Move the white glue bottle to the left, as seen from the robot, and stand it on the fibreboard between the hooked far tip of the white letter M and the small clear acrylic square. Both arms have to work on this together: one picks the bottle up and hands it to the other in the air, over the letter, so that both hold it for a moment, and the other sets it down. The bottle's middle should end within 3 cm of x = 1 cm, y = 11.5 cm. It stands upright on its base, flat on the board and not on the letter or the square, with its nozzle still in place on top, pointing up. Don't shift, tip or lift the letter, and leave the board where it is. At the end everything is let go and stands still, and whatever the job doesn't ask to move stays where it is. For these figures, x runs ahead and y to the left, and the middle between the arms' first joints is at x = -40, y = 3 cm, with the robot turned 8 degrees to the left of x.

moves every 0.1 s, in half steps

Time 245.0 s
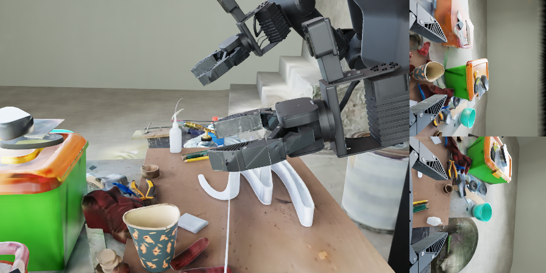C519 R489547478420558485482500598108e610531516 L497546364403525507507500600108e644523356

R505520512500498500490
R510538522499498502490
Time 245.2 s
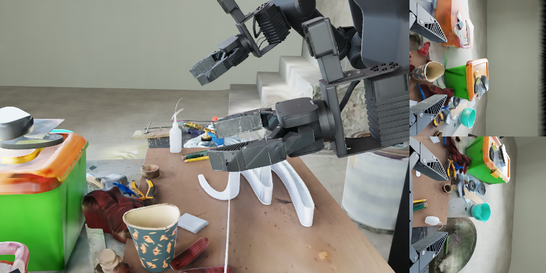C519 R488548479418556484482501598104e613529518 L497546364403525507507500600108e644523356

R520564529502496501482
R523576528501492498486
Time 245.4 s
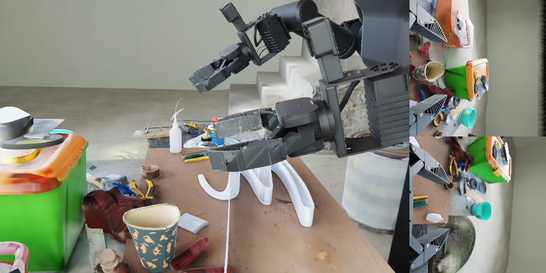C519 R489554482418554483480500598093e619523522 L497546364403525507507500600108e644523356

R523576528501492496492
R516572528501494498488
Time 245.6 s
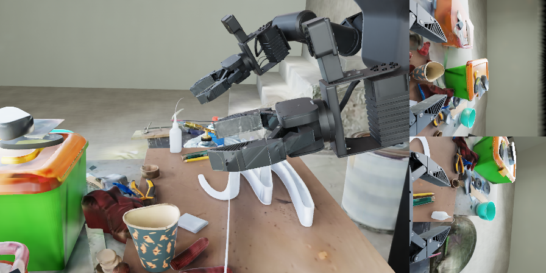C519 R490560485418554481477500597087e622519525 L497546364403525507507500600108e644523356

R512574527500494500490
R510570526500496500492
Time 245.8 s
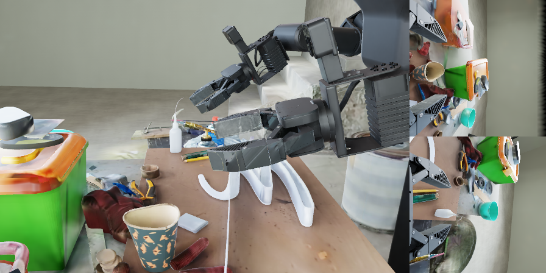C519 R491567488418553479475500597080e624517526 L497546364403525507507500600108e644523356

R510560522501498498487
R506548514500498500490
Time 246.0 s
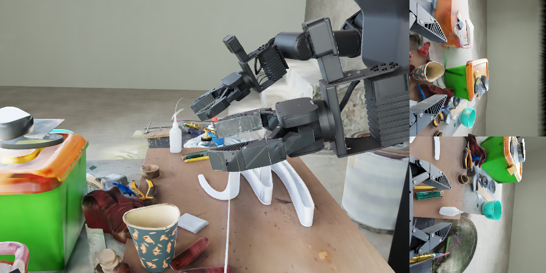C519 R491572490418553478474500597074e625517526 L497546364403525507507500600108e644523356

R503540511500498500492
R503534509e494498506
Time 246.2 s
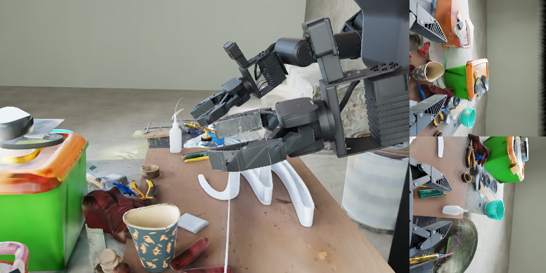C519 R492576491418553478474500597069e625517526 L497546364403525507507500600108e644523356

R501516504
R499512504
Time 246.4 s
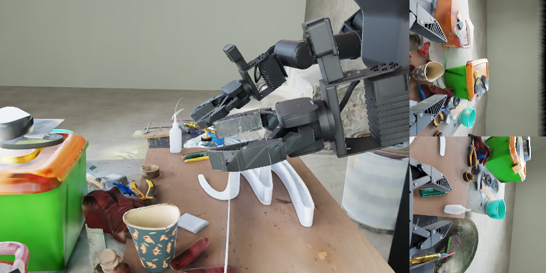C519 R492577492418553478474500596069e624516526 L497546364403525507507500600108e644523356

R499514504
R499516504
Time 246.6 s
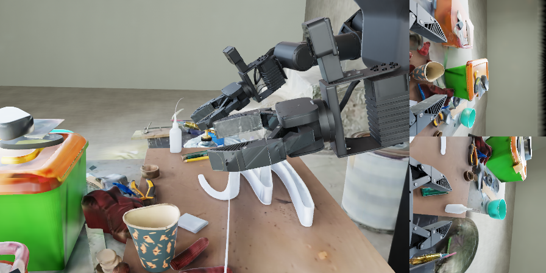C519 R492579492418553478474500596069e624517526 L497546364403525507507500600108e644523356

R499514504
R499512504
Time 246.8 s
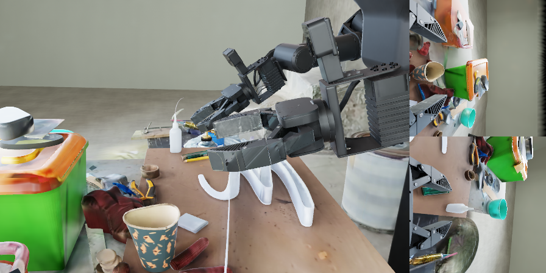C519 R492580493418553478474500596069e624517526 L497546364403525507507500600108e644523356

R499510502
R497510501
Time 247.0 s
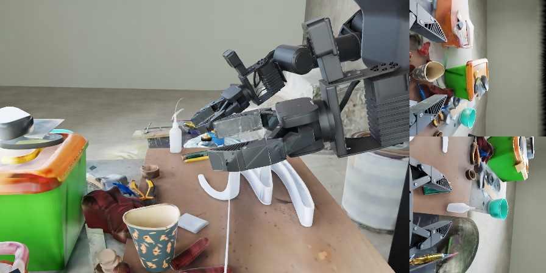C519 R492581493418553478474500596069e623517526 L497546364403525507507500600108e644523356

R497508501
hold
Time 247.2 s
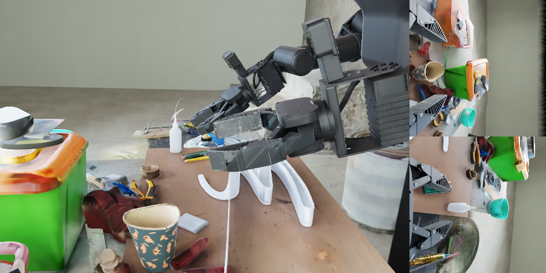C519 R492582493418553478474500596069e623517526 L497546364403525507507500600108e644523356

hold
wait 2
R481516494
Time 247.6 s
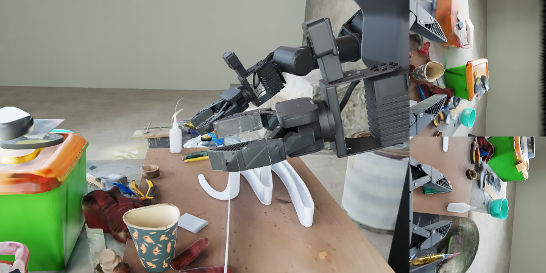C519 R491583493418553478474500596069e622518526 L497546364403525507507500600108e644523356

R462532488
R449538484499498502500 Le496492465
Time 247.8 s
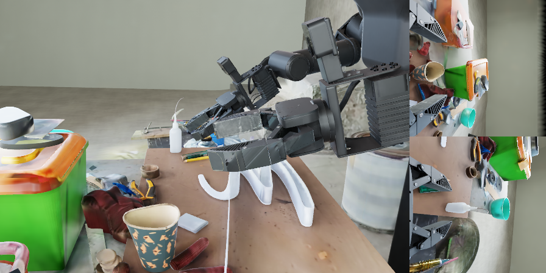C519 R487587492418553478473500596069e618522525 L497546364403525506506500600108e644522355

R443540482 Le495490456
R463524490 L501502503
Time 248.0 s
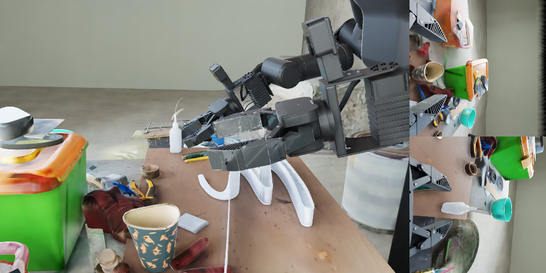C519 R482590490418553477473500596069e614525523 L497546364403525507507501600108e644522352

R473512492500500500491
R475516492500500500491
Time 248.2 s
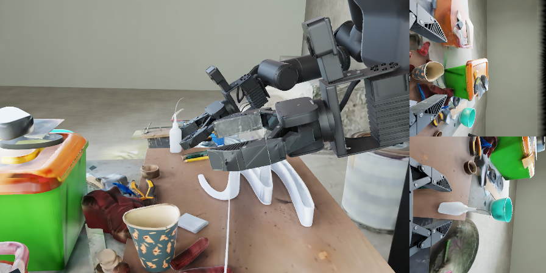C519 R480592489418553477473500596064e611527523 L497546364403525507507500600108e644521351

R479512493500500500484 Le496490465
R487506496500500500488 Le494490465
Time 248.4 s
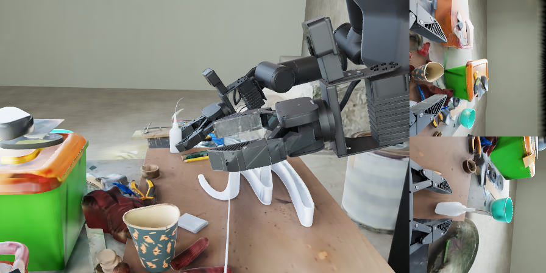C519 R478593489418553477473500596055e609528522 L497546364403525506507500600108e643521349

R494502498500500500463
R498502499500500500468
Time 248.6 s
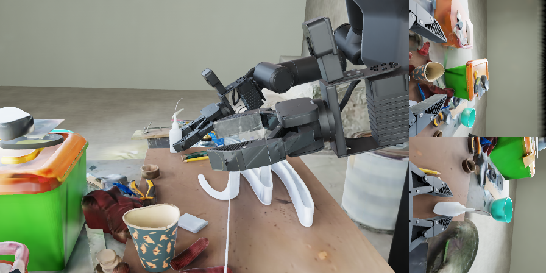C519 R477593489418553477473500596036e609528522 L497546364404525507507501600108e643521348

R500502500500500500478
R500500500500500500493
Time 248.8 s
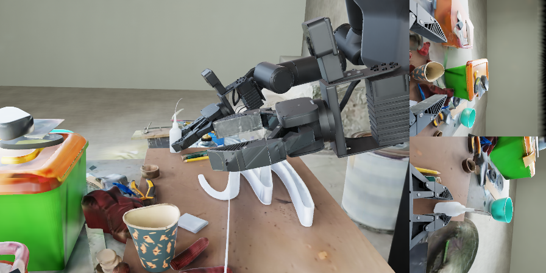C519 R477593489418553477473500596028e609528522 L497546364403525507507500600108e643520348

R500500500500500500493
R500500500500500500493
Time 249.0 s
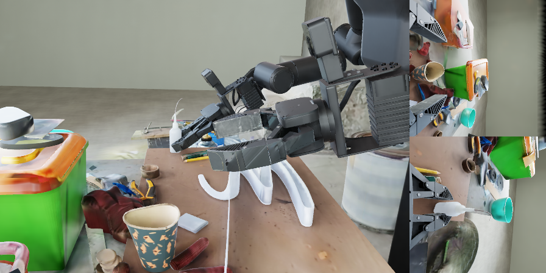C519 R477593489418553477473500596028e609528522 L497546364403525507507500600108e643520347

R503476497500496500490 L509502518500508500495
R504452495500494500490 L517504533498516499495
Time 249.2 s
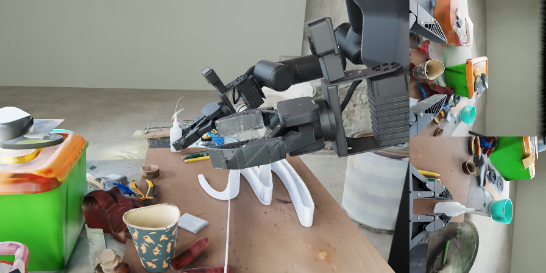C519 R478591488419553476471500596028e609527523 L498546367404525510511500599107e644519346

R508434488501480503490 L524506543497524497491
R517432478501468503490 L527506548497530497493
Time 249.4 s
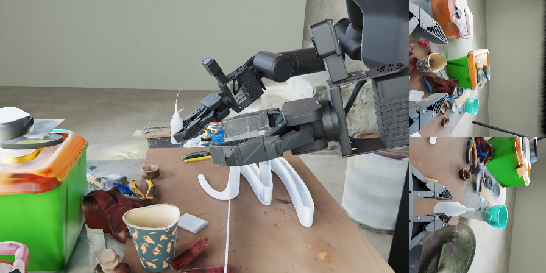C519 R479584485421553468462500593028e609524527 L501547372406526520521501598102e644517343

R511460491502480501504 L517500526498518499500
R516470484500480500500 L514504521499520497494
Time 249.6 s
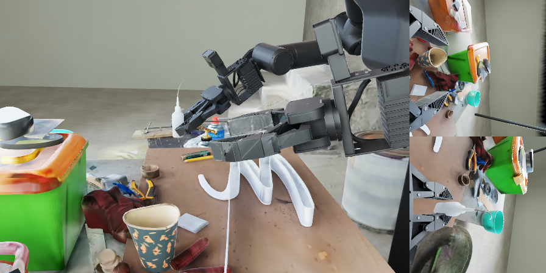C519 R480580484424553462455500589028e609521531 L502547375408527527528501596099e644515340

R525466468500470500490 L520504538499530497495
R525464466502466501490 L520504538496532499492
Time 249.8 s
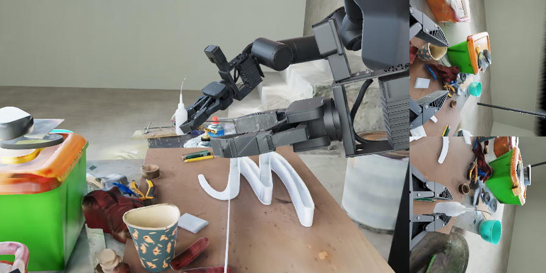C519 R483577480429553453445500584028e608518535 L505548380412528537539501592096e643513336

R529470463500464500490 L520506538497532497494
R531474462500464500490 L518506535497532497491
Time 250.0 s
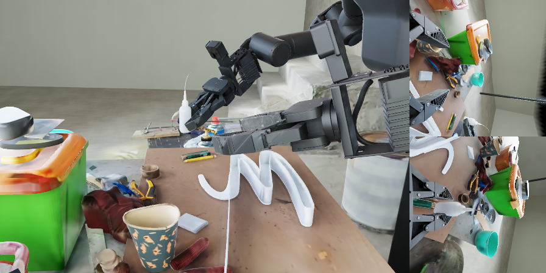C519 R486574476436553444434500575028e606514539 L507549384417530548550501586091e641512332

R532478460502464501504 L516504535496532499494
R533482456501464503500 L514504534496532499491
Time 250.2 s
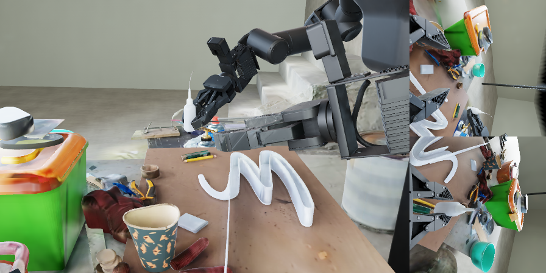C519 R490572471444553436425500566028e604511542 L509549388424531557561501580087e638511327

R536486453501464503490 L514502536496534499494
R536492453500466500490 L513502538496534499491
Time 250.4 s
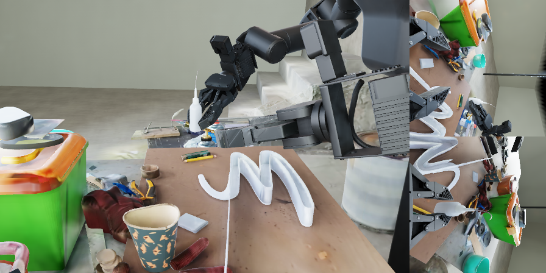C519 R494571466453553429417500555028e601509544 L511550392432532566570502571082e634510323

R537492451500466500490 L513504540498532499494
R538492447502464501490 L514506540498532499491
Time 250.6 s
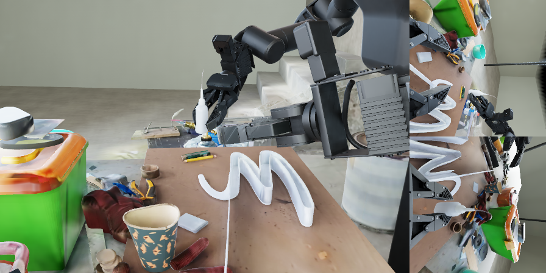C519 R499570460463553424410500544028e598508545 L513551397441533574578501562078e630511320

R541494444502464501504 L514504542496532499494
R522494465499480502500 L507500525498520499500
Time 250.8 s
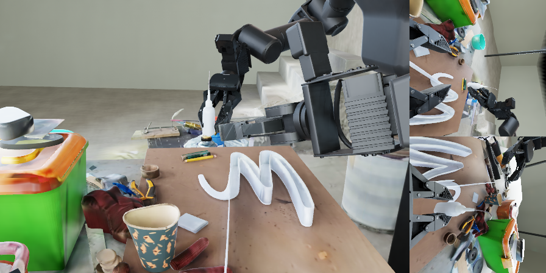C519 R502569455471553420406500534028e594508546 L515551401449534579584501554074e625511317

R522498465499482502490 L507502525498518499494
R537500451500474500490 L514506536498524499494
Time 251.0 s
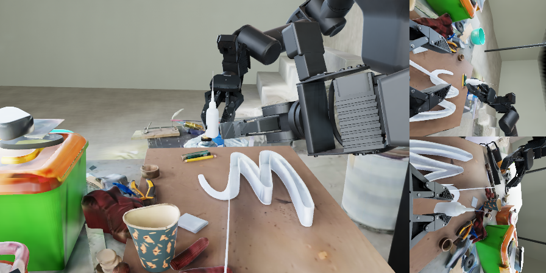C519 R506570451478553418404500526028e593509546 L516552404455535582588501547071e622512316

R530496457500478500490 L509504530498520499500
R528496457499480502490 L507504530498518499494
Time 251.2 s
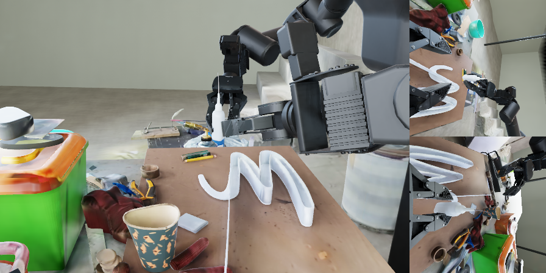C519 R509570447484553417402500519028e590510545 L518552407462535585591501541068e618513315

R535498448499478502504 L512506535498522499495
R536496446500480500500 L511506533498520499500
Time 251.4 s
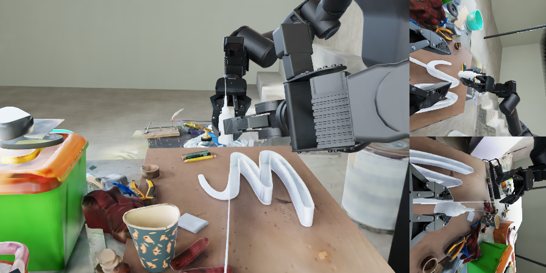C519 R513570442490553416401500511028e588511545 L519553411469536588594500533065e614514315

R522496463500486500490 L504504520497512501500
R518494470497490501490 L504502520497510501500
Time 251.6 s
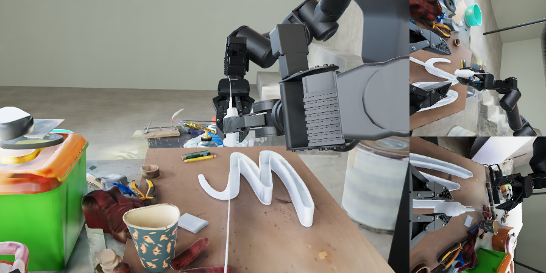C519 R515570439494553416400500507028e587512544 L520553413472536589596500530064e612515315

R517498472499492502490 L507504523498510499500
R519498473500492500490 L505504523500510500500
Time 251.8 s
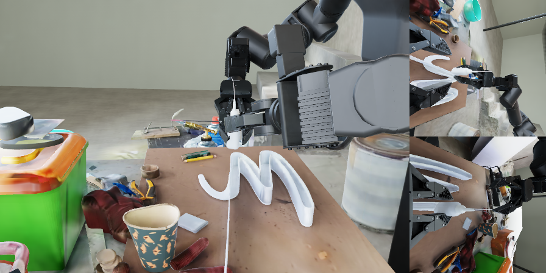C519 R517571436496554416400500504028e586513543 L521554415476537590597500526064e610516315

R514496477498492499504 L503502518500508500500
R510496482 L500502513500506500500
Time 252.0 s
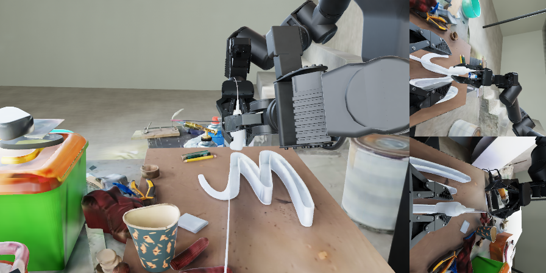C519 R518570434499553415400500502028e586514542 L522554417478537591597500523064e609517316

R506498487499498502490 L501502509
R508498488 L501502509499502502500
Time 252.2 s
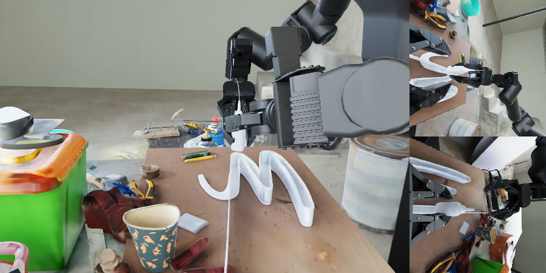C519 R519571433499553415400500501028e585515542 L522555418479537591598500522064e608518316

R508498488500496500490 L501500511499504502500
R508498488 L501500511
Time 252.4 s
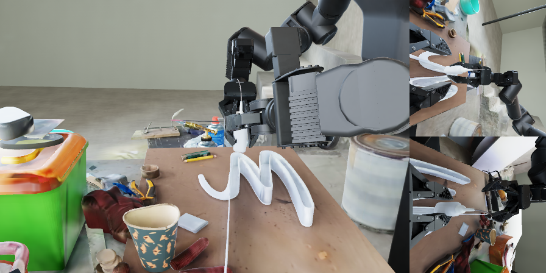C519 R520571432500554416400500500028e585515542 L522555419481536591598500521064e607519316

R506498487 L501502511498504499500
R506496489497498501504 L502502507
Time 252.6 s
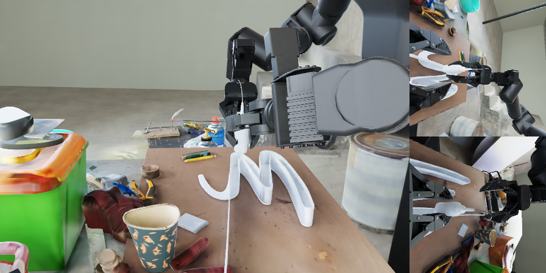C519 R521571431501553415400500499028e585515541 L523555420482537591598500520064e607519317

R502496494 L497498503
R498498499500500500490
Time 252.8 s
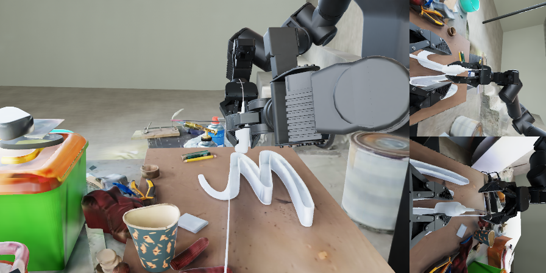C519 R521571431501553415400500499028e585516541 L523555420482537591598500519064e606519317

hold
hold
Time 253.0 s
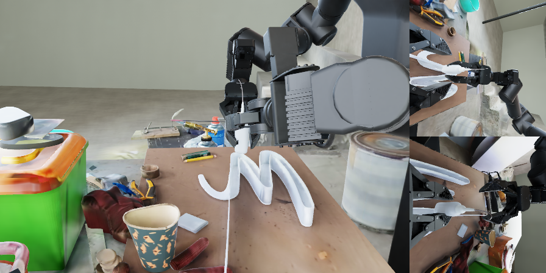C519 R521571431501553415400500499028e585516541 L523555420482537591598500519064e606519317

R501496498
hold
